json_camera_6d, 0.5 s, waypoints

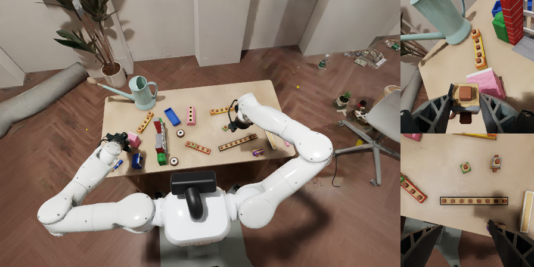R 207 -21 1196, -3 34 94, 93 -33 15, 60. L -429 24 1283, -2 -30 95, 77 60 20, 31. Camera 1304, -2 -46 -89
{"right": {"position": [0.207, -0.021, 1.196], "rotation": [-0.358, -0.880, 0.311, 0.933, -0.327, 0.149], "gripper": 0.060}, "left": {"position": [-0.429, 0.024, 1.283], "rotation": [0.633, -0.742, -0.221, 0.774, 0.601, 0.202], "gripper": 0.031}}

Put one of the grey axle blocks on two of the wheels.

{"right": {"position": [0.207, -0.021, 1.196], "rotation": [-0.358, -0.880, 0.312, 0.933, -0.326, 0.149], "gripper": 0.061}, "left": {"position": [-0.536, 0.080, 1.318], "rotation": [0.117, -0.948, -0.296, 0.993, 0.103, 0.064], "gripper": 0.000}}
